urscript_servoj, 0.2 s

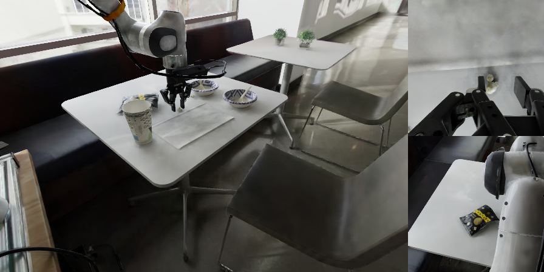R joints 14 43 0 -99 1 140 -78, 641 166 21, -2 0 -100, -100 -2 2, 41. Camera 222 -534 442, 51 64 -57, 78 -63 -1
servoj([0.2494, 0.7478, 0.0037, -1.7200, 0.0253, 2.4418, -1.3662])
rq_move(136)

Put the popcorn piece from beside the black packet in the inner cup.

servoj([0.2482, 0.7672, 0.0046, -1.7062, 0.0261, 2.4659, -1.3681])
rq_move(138)
